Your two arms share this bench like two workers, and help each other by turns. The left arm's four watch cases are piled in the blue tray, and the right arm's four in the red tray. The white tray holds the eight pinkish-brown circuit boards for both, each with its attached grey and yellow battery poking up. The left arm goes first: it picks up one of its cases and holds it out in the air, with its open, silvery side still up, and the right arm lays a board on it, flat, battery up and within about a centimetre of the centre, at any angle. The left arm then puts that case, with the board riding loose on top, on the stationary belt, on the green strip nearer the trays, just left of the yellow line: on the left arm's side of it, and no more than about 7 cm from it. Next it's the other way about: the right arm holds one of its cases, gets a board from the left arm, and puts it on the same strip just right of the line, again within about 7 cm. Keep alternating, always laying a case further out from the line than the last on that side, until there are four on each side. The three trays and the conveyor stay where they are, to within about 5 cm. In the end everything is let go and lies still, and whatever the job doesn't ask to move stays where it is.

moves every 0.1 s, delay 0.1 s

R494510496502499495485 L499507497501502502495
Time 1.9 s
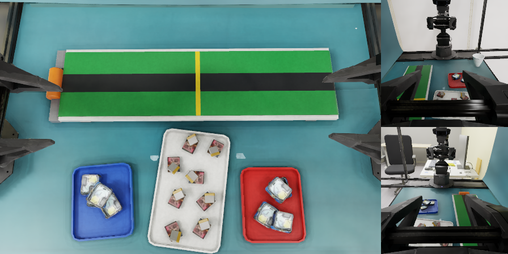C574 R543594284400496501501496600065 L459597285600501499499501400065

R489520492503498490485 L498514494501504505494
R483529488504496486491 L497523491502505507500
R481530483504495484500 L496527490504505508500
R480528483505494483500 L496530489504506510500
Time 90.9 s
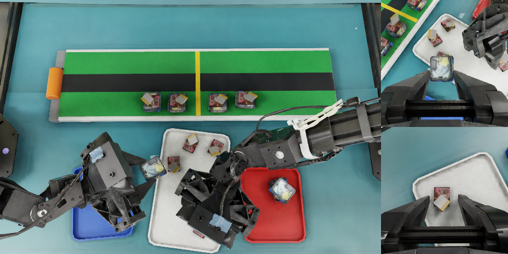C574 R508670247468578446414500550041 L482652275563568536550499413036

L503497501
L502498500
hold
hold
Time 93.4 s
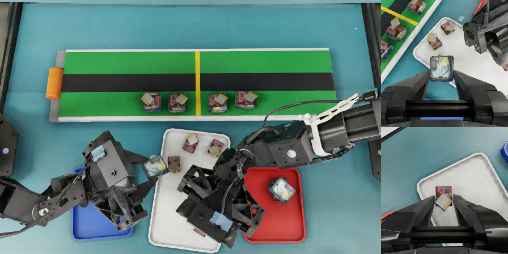C574 R508663249467579448417503556025 L483651275564568536550499413036

R485466542501514503490
R485472541501513503490
R485472540501513503490
R485472539501513503490
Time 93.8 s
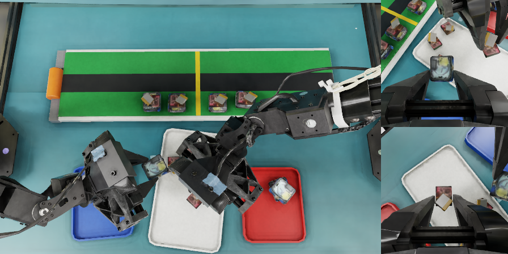C574 R505655261460579454427502568025 L483651275564568536550499413036

R484471540501513503490
R477472534501514503490
R469473530501515503490
R471477521502512503490
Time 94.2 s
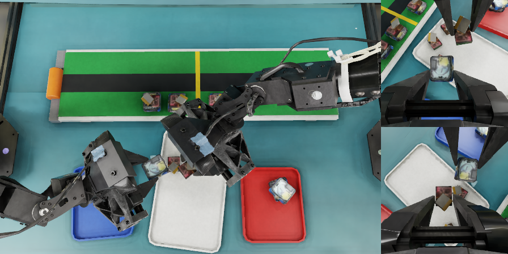C574 R500647275452579462441503581025 L483651275564568536550499413036

R472489508502508503490
R473497497501504502490
R475501492501503502490
R478499488
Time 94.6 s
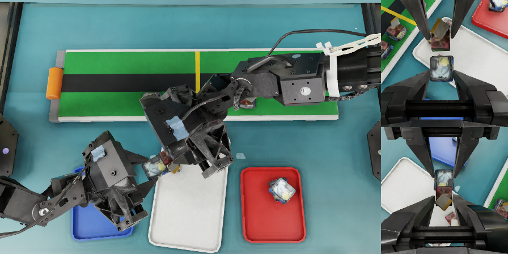C574 R492644278447579468450502587025 L483651275564568536550499413036

R481499488
R485497492501501502490
R490499496
R492501497
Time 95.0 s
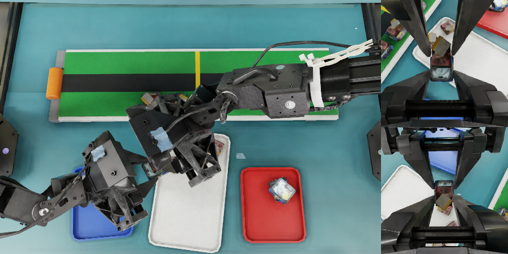C574 R488646276447579469451501587025 L483651275564568536550499413036

R493504497
R493503496
R494504497
R495503495
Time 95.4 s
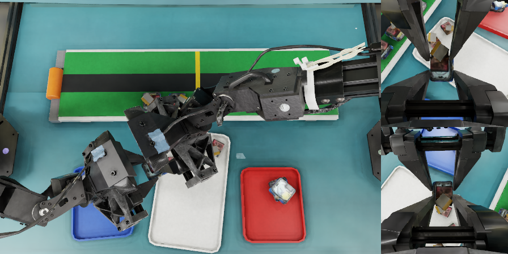C574 R486648276446579470452501588025 L483651275564568536550499413036

R496501496
R497499496
R497499497
R496497496
R497498496
R498499496
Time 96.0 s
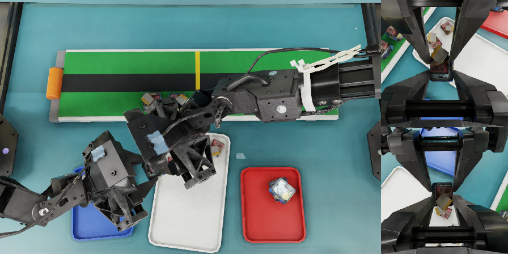C574 R486649276446579470452501588025 L483651275564568536550499413036

R498498499
R498498500
R498498500
hold
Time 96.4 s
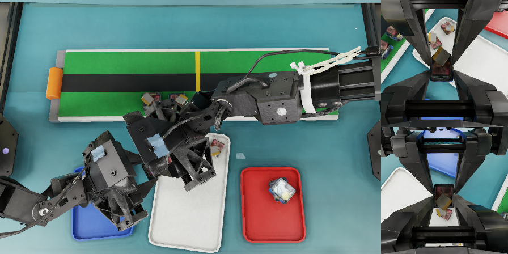C574 R486649275446578470451500587025 L483651275564568536550499413036

R499498500
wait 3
R500500500500500500533
R500500501500500500533
R500500500500500500527
R500501500500500500508
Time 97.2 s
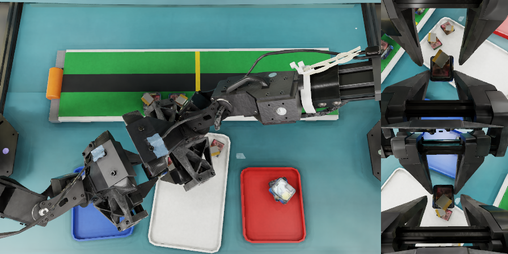C574 R485648275445578470451500587049 L483651275564568536550499413036

hold
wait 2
R511493505
R521485511
R533485510501508499500
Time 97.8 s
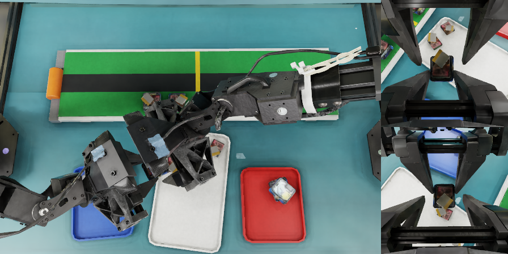C574 R487648274446578469450500587057 L483651275564568536550499413036

R538486511503517500500
R540494504504522501500 L497501507500502500490
R540500497504522503500 L493500513500505500490
R540505490502519504500 L489500523500507500490
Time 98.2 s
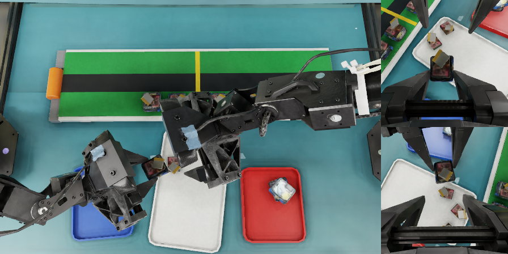C574 R498645278441579483471499596057 L483651276565568535548499412036

R540506491501518504500 L486500528500509499490
R539506494499516502500 L482501533500510501490
R539507493499514501500 L480502535500510504490
R539508494500516499500 L479503536499511506490
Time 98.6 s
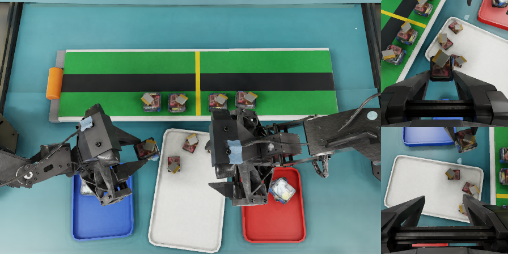C574 R511646274436577496497502600057 L478650286568568527538499407036

R540510494502516497500 L479504535498512508490
R540510493505516497500 L479504535497513505490
R540510496506518497500 L479503534495513502490
R540510496507519498500 L479503534497513497490
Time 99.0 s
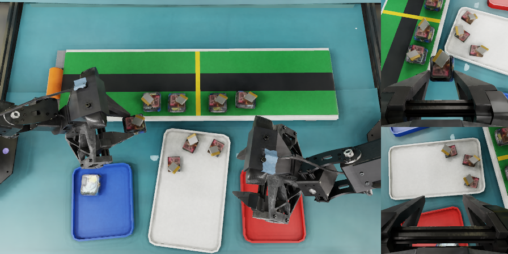C574 R523648270438578509522506597057 L471650299568572516522501403036

R540510497507520499500 L479504532499513495490
R540509498507521501500 L484511530498510493490
R539509499507519503500 L487516527498508494490
R527506501506512503500 L492516515497504497490
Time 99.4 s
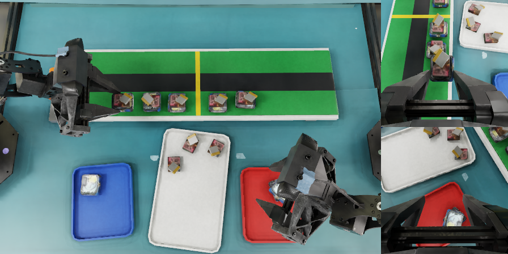C574 R536651267443578527547504588057 L465652311573568505505503400036

R523509503506510502500 L497518505496501499490
R521510504505511501500 L500520498496501500490
R522512503506510500500 L501520498497501500490
R519511503505508500500 L500516498497500500490
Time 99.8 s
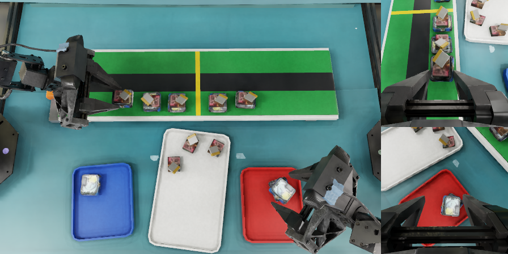C574 R543653265445575537560504580057 L465657314575566502500502400036

R513512505504506499500 L500513499497499500490
R509514507504504499500 L499511499497498500490
R506514508504503499500 L498509499497498501490
R505513507504502499500 L499508499
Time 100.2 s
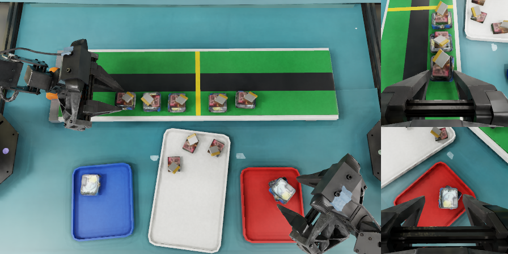C574 R546655264448575541565504576057 L465659314575566501500502400036

R505512506504501499500 L499509498
R505513506504501499500 L499509499
R505511506504501499500 L500507498
R505508507504500499500 L500505498
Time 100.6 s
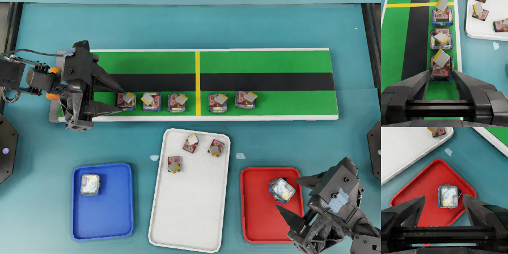C574 R547659264449575543568504574057 L465661314575567501501501400036

R504505507504499499500 L499504498
R504504507504499499500 L499503498
R504504507504499499500 L499503498
R504504507504499499500 L499504499
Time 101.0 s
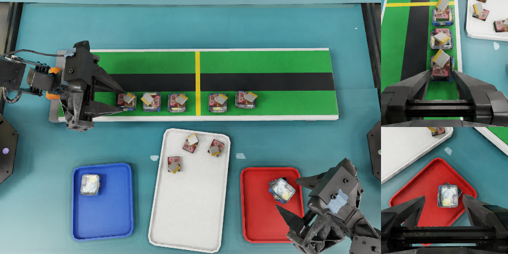C574 R547659264449574543568504574057 L465662314575567501501501400036

R503503505 L500502499
R502502504 L499501499
R501501502
hold
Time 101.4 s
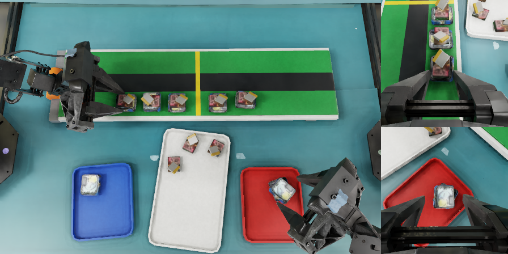C574 R548660265449574545567501574057 L465662314575567501501500400036

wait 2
R501502501 L500500500500500500519
R500502500 L500500500500500499519
R500503500 L495488500500500499517
R500504499 L489477501
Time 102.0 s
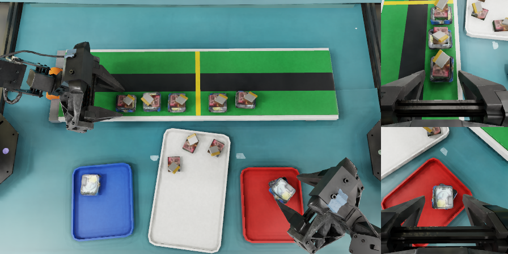C574 R548661266450573546567501574057 L465662313575567500501499400053

R500504498 L491469498501495500500
R500504498500499499500 L495467495503491500500
R501504499 L509478488501488503500
R500504499 L521490484499487507500
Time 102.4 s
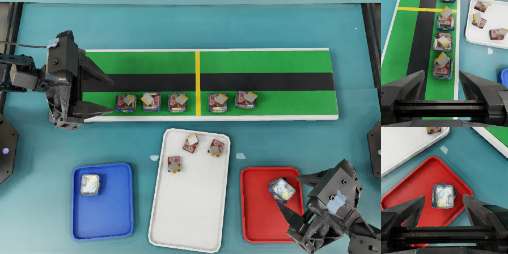C574 R548662266450573546567500574057 L462653313575566505509498400055

R499504499 L528497483498484508500
R499504500 L532496486500482507500
R499503499 L532497487502479505500
R500503499 L531498486502478503500
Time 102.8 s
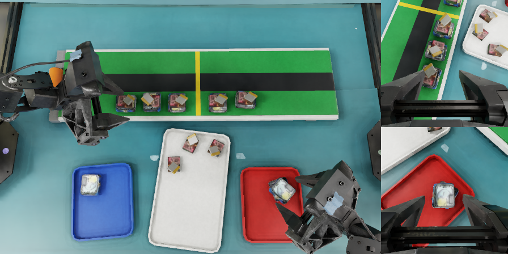C574 R548663265450574545567500574057 L470652307565574519532497405055

R500503499 L532497485504479500500
R500503499 L533496486505480497500
R500503500 L533496486505481496500
R499503499 L534495486505481495500
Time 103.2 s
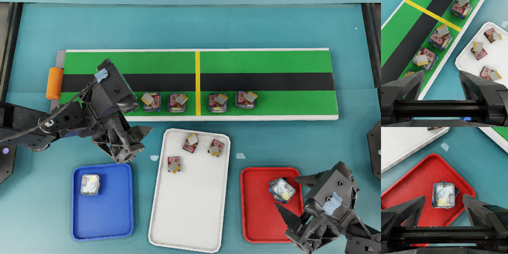C574 R548664265450574545567500574057 L479653302556574537556498418055

R499502499 L533495485504481496500
R499502500 L532495484503481497500
R499502500 L531495483501481498500
R500503500 L530496483501481499500
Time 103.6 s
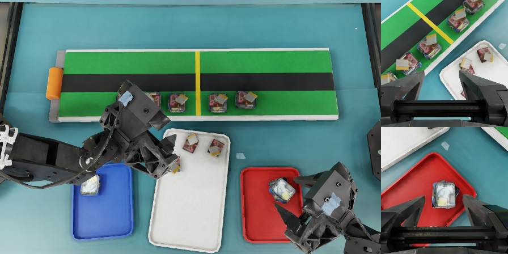C574 R548665265450574545567500575057 L490653297547571552574499433055

L522495488501487499500
L518497490500488499500
R499501500 L518498491500488499500
L518497490501489499500
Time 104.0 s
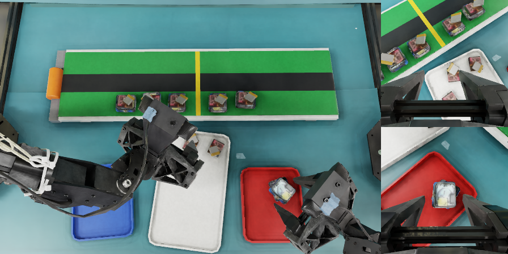C574 R548666265450574545567500575057 L496654293537572559585500447055

L515496490501492498500
L510498493501495498500
R500501500 L506500495500497498500
L505500496500498498500
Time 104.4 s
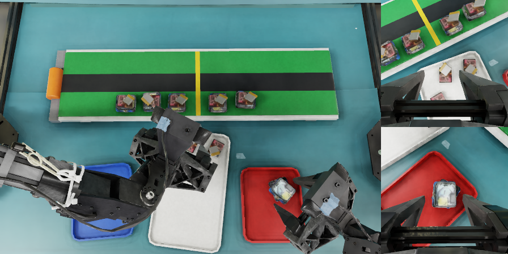C574 R548666265450574545567500575057 L500656291530572562590500456055

L506500497501498498500
L506500497
L506499496501498498500
L505496497
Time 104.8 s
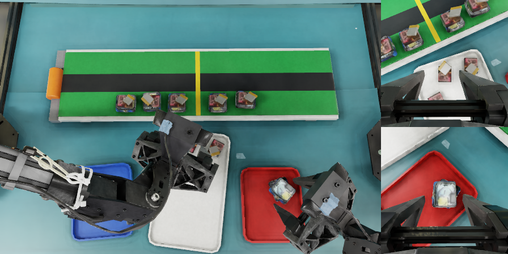C574 R548666265450574545567500574057 L500659291528572563591501458055

L505494496
L505492497
L505492497
L504492497
L504492497
L504492497
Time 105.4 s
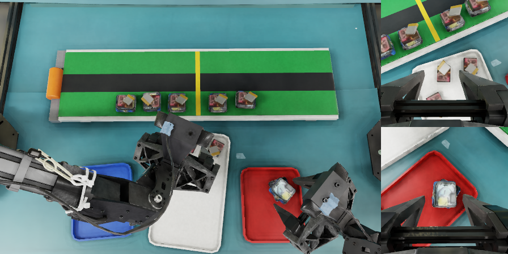C574 R548666265450574545567500574057 L501660291528572563591500459055

L502494499
L502496500
L502497500
L501496500
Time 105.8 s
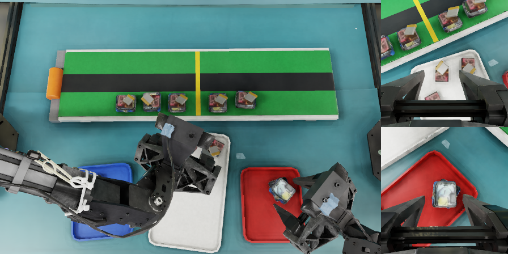C574 R548666265450574545567500574057 L501659290529572564591500459055

L500498500
hold
L500498499
L501498500
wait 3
R500501501501500500460 L500500500500500500491
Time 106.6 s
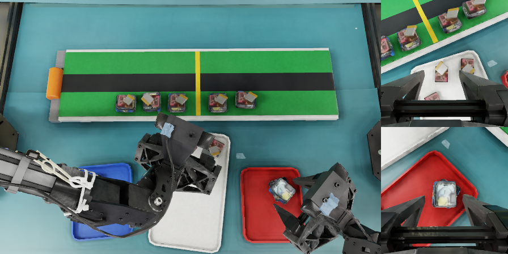C574 R548666265450574545567500574057 L501658290529571564591499459055

R500501500501500500460 L500503500500500500491
R500500500500500500460 L499504500500501500494
R500499499500500500463 L499505501
R500500499500500500463 L498508500
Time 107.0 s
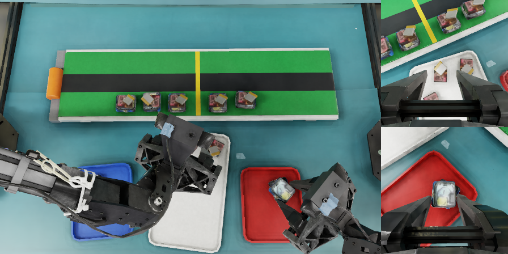C574 R548667265450574546567499574037 L502658290530571563591498459046

R500500499500500500463 L497509502
R499488500500498500490 L496511502
R497477501499495500490 L494513502501500503500
R493473504499488501490 L494515503502500503500
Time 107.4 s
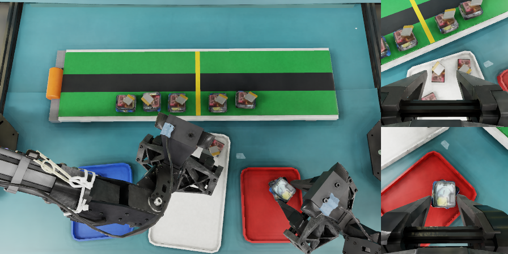C574 R548665265449574545565499576037 L503658290531571563591496459046

R490477511499483501490 L494517502502500503500
R486485516499480500490 L494517502501500504500
R483490519499479500490 L494517501501501504500
R482493520499479501490 L494517501501500504500
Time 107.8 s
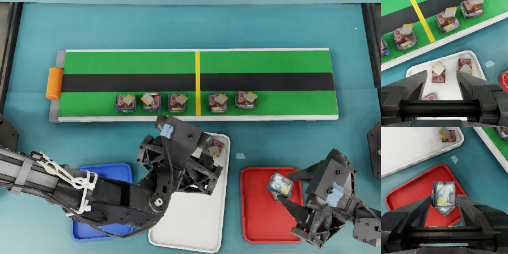C574 R545658267442574534550500586037 L503660290531571563591496459046

R482494519499478502490 L495516501501500503500
R482495518499478502490 L494516502501500503500
R483497519500477502490 L495515502501500503500
R483496518500478501490 L494516502501501504500
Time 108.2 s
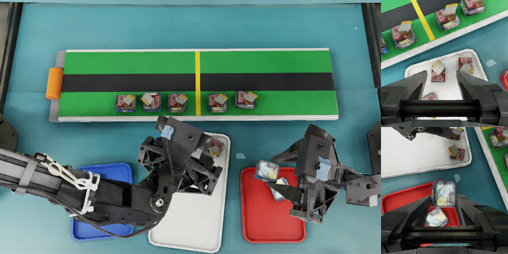C574 R539656273434573517526501597037 L503661290531571563591496459046

R484496519500478500490 L494516501501501504500
R483496518499478500490 L494515502501500503500
R481494518499478501490 L494515502501500503500
R479493517499478501490 L494515502501501503500
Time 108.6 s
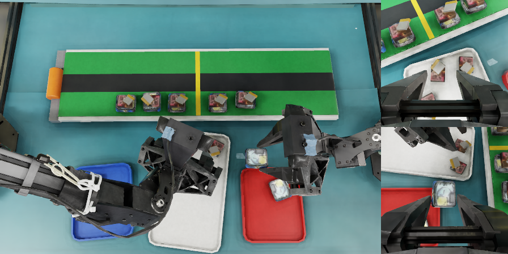C574 R534655280432573497495500600037 L503663290531571563591496459046

R478494517498479501490 L493515502501500504500
R479494517498479500490 L494514502501500504500
R481494516499481499490 L494514502501500504500
R485494513499485499490 L494513502501500503500
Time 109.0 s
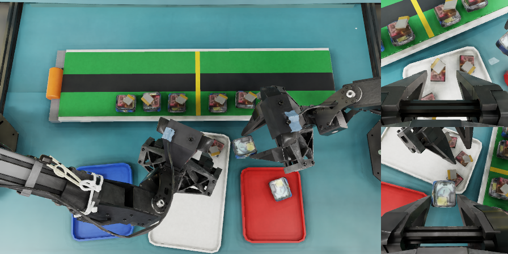C574 R528655286436574479469501595037 L503664290531571563591497459046

R487494511500489500490 L494512502501500503500
R488495510500492500490 L495511502501500503500
R488494510499495501490 L494512502501500504500
R489494510499496501490 L494513502501500503500
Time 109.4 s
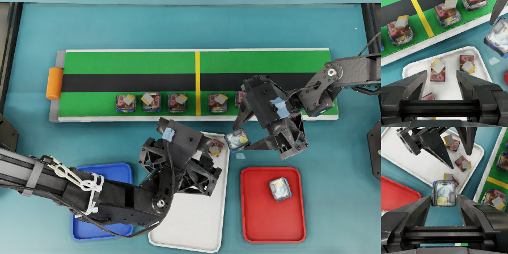C574 R525654289441575470457501590037 L502665290531571563591497459046

R490494510499496502490 L495509501
R490495510500496502490 L496506501
R490495509499496501490 L498503500
R491494507 L499502500
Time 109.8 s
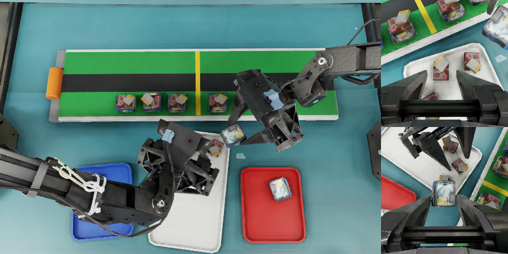C574 R524654291443575467451502587037 L501667290529571564591499459046

R494494505
R495495504
R495495504
R495494504
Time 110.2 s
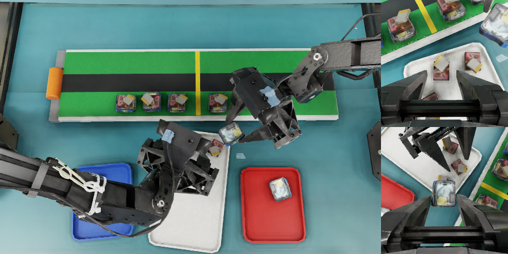C574 R523654292444576465449502586037 L501668290529571564591499459046

R495495503
R497496503
R498498502
R499498501
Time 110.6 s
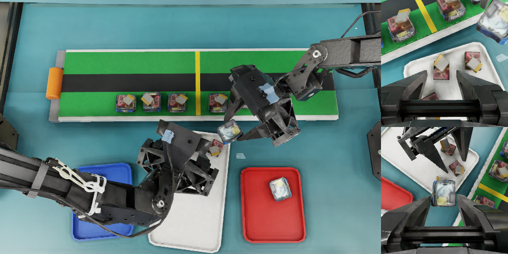C574 R522653293443575466450502587037 L501668290529571564591499459046

hold
hold
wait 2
L500500500500500500460
L500500500500500501460
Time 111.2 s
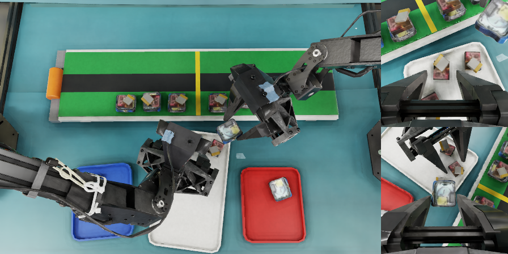C574 R522653293443575465450502587037 L501668290530571564591499459038

L500500500500500500469
L500499500500500500476
L500500501500500500476
L500500501500500500476
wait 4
L500487500500501501490
L501473500500503500490
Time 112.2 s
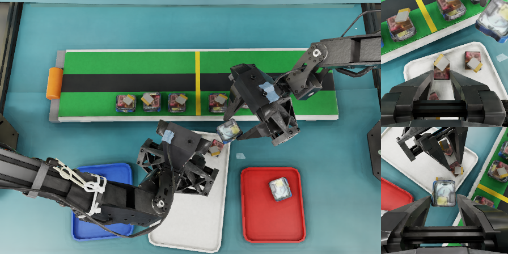C574 R522653293443575465450502587037 L501668290529571564591499459025

L502462499500510499490
L504456497500516498490
L507455494500520498490
L509457492499521499490
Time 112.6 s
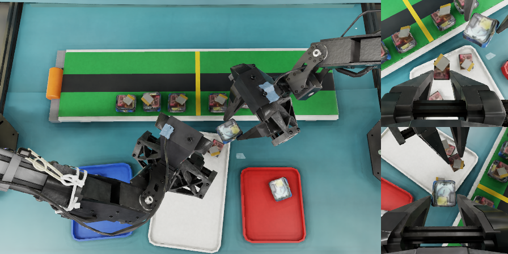C574 R522653293443575465450502587037 L501659289535571561586501449025

L512458492499522498490
L513460494499521498490
L521468502499521498490
L526477508499520499490
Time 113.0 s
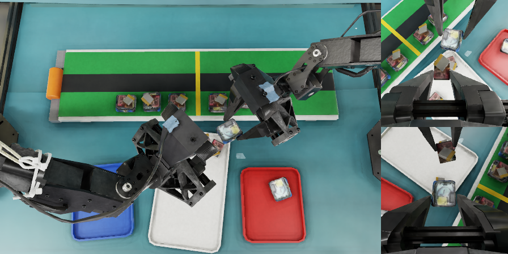C574 R522653293443575465450502587037 L505645286552571547565502424025

L521484509498512498490
L522489511498506496490
L523492508499504496490
L523495509499504497490
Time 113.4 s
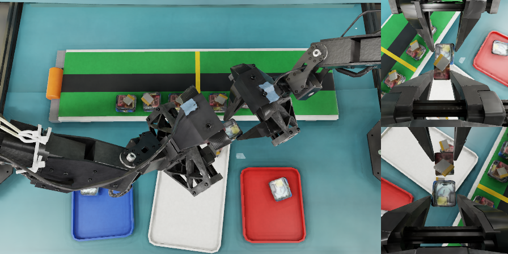C574 R522653293443575465450502587037 L512642289558572538553502415025

L520500510499503499490
L516499508499502499490
L512501505
L509502503
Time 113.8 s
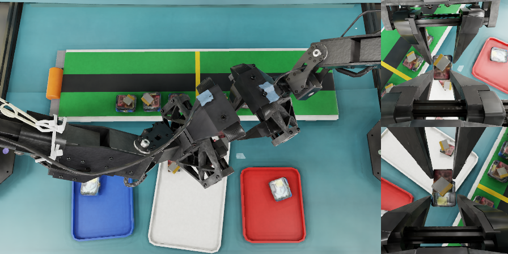C574 R522653293443575465450502587037 L517643292560572536550501413025

L507504502
L507504503
L506504503
L505504503
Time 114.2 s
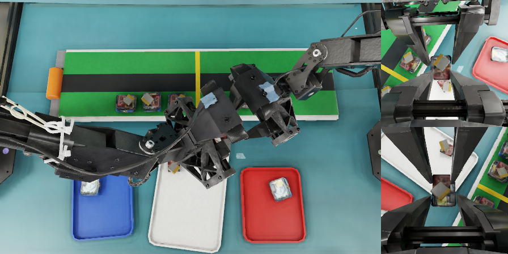C574 R522653293443575465450502587037 L518646292560572535549502413025

L505501503
L504498502
L503498503
L503498503
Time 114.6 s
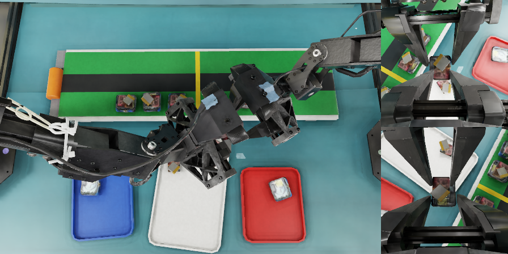C574 R522653293443575465450502587037 L518647292560571535549502413025

L503498503
L503497503
L503497501
hold
hold
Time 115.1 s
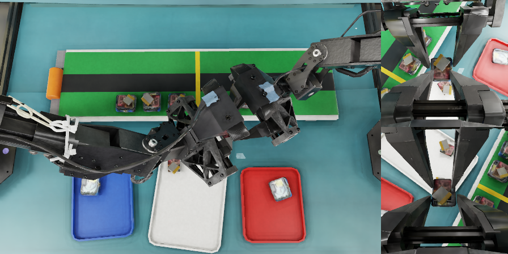C574 R522653293443575465450502587037 L519646293561571536550501413025

hold
hold
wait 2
L500500500500500500534
L500500500500500500534
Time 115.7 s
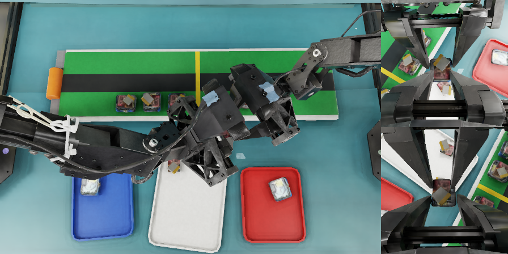C574 R522653293443575465450502587037 L519646293561571535550501413025

L500500500500500500527
L500500500500500500508
hold
hold
